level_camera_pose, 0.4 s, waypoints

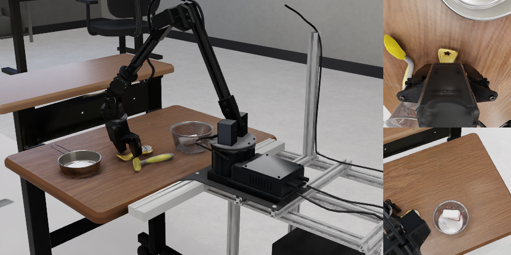R -156 506 1180, 19 97 18, -76 3 65, 45. Camera 524, 0 35 94, 100 0 0
R461626545519597518424503565045

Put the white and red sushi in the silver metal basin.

R469613549512597518432495573048
